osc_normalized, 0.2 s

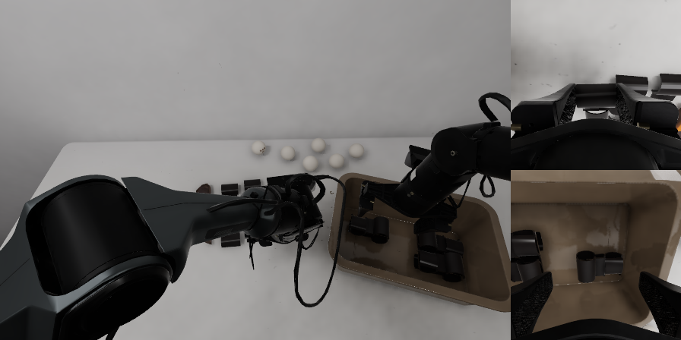R 305 -215 115, 15 7 -99, 30 95 11, 99. L 315 -10 47, 35 4 -94, -14 99 0, 42. Camera 17 31 586, 66 1 -75, 0 -100 -2

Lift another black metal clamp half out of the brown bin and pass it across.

[0.024, 0.002, -0.009, -0.027, -0.016, -0.004, -0.98, 0.016, -0.018, -0.010, 0.014, -0.028, -0.039, 0.29]
